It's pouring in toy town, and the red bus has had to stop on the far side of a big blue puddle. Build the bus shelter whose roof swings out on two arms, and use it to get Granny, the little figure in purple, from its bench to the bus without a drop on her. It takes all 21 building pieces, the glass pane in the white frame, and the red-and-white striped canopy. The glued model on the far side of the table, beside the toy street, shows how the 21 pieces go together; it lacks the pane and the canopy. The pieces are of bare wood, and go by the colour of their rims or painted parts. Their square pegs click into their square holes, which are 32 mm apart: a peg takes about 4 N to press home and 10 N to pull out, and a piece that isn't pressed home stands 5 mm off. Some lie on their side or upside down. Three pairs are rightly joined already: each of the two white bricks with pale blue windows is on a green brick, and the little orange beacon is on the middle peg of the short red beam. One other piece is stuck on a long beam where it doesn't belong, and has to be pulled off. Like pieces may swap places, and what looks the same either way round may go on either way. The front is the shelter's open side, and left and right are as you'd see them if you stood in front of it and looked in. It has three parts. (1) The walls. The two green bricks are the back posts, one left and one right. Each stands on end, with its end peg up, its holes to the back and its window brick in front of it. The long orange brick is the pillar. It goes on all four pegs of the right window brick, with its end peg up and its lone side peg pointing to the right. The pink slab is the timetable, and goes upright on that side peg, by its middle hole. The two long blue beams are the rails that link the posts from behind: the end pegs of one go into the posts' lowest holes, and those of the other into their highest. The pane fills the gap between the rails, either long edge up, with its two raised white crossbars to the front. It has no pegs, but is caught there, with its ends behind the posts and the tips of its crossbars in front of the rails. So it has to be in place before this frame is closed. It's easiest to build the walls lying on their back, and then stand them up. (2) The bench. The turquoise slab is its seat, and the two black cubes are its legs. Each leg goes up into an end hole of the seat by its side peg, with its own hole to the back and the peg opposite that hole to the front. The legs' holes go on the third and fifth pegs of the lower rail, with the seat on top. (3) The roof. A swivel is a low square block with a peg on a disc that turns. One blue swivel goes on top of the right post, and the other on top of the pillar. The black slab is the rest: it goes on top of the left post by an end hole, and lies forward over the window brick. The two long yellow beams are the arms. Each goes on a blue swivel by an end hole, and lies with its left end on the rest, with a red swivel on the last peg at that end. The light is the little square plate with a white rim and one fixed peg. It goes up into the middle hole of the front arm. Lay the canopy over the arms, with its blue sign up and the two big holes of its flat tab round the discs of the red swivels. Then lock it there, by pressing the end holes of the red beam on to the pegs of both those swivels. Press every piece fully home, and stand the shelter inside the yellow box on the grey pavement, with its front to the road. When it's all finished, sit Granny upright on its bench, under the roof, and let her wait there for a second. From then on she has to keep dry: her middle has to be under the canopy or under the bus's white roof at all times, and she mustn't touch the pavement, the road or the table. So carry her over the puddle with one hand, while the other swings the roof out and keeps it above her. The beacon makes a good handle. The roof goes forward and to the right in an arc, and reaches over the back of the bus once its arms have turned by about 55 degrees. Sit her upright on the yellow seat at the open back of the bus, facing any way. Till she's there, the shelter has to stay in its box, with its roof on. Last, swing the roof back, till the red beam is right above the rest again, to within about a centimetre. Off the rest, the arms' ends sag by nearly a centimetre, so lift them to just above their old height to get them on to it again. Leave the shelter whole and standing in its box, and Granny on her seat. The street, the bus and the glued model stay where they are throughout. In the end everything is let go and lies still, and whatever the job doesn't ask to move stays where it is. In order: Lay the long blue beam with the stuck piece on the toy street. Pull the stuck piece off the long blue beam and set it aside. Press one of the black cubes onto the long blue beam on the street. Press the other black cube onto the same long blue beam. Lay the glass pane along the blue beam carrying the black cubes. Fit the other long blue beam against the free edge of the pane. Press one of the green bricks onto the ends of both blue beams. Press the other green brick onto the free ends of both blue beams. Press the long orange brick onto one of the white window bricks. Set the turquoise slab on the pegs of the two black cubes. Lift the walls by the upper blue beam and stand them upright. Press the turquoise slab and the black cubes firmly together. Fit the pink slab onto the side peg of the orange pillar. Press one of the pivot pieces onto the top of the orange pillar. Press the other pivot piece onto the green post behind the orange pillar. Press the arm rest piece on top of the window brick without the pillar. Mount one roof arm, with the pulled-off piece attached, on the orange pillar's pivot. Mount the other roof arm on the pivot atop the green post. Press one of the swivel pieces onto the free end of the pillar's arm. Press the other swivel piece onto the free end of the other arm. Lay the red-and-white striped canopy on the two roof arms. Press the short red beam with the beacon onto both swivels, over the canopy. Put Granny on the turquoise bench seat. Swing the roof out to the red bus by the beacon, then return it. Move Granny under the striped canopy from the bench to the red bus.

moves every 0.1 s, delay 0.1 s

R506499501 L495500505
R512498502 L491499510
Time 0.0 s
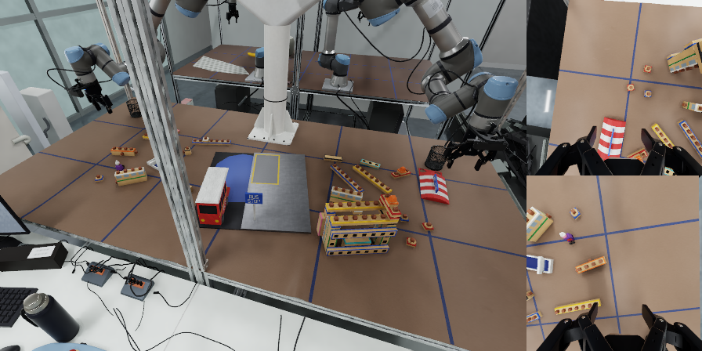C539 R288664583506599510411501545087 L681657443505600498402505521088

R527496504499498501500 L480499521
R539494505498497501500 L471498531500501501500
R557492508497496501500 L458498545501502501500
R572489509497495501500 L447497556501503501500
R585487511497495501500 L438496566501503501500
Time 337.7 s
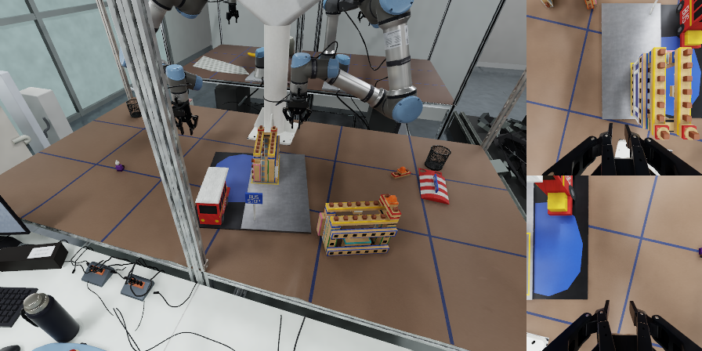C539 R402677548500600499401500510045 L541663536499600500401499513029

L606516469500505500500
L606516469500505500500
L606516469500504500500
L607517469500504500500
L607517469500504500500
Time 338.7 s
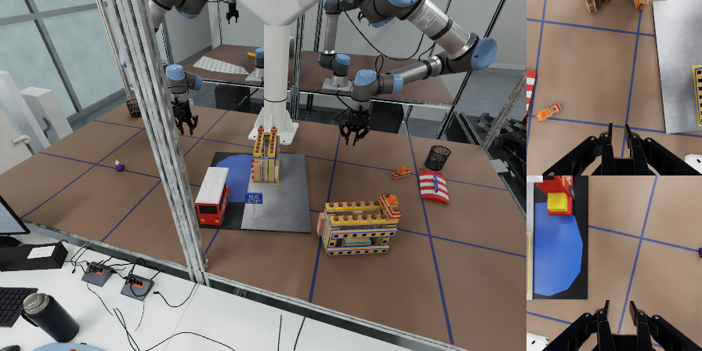C539 R402677548500600499401500510045 L604674516499600500403500523029

L608519469500505500500
L609519469500504500500
L609519469500504500500
L609519469500504500500
L608519469500505500500
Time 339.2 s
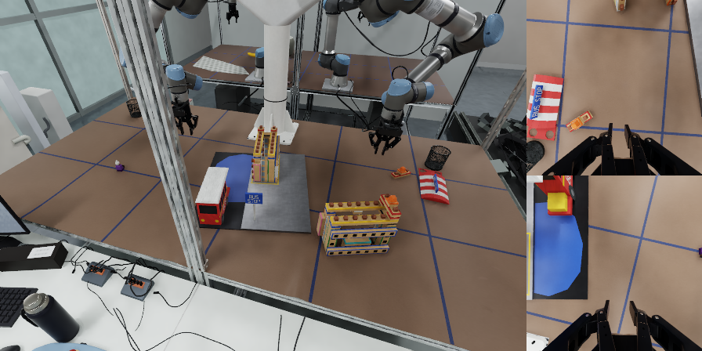C539 R402677548500600499401500510045 L636680505500600500404500527029

L608519469500505500500
L607519470500505500500
L607519470500505500500
L601517472501504500500
L595516473501504500500
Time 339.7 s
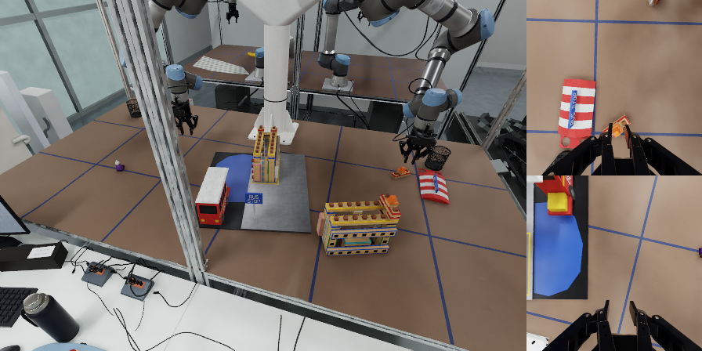C539 R402677548500600499401500510045 L668686495500600500405500532029

L581514476500503500500
L570512480500503500500
L554510485
L540508489
L526505493
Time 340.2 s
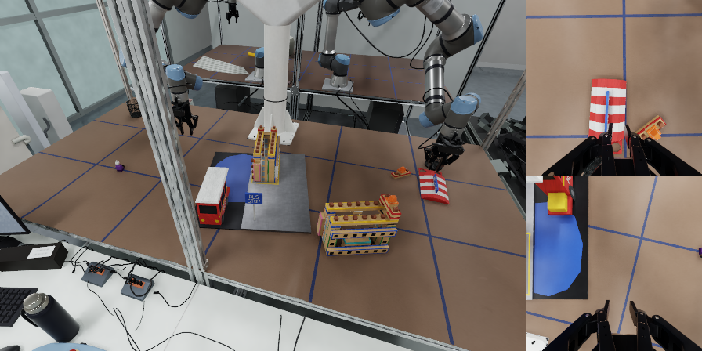C539 R402677548500600499401500510045 L692690488500600500406500535029

L515503496
L508501498
L504501499
hold
hold
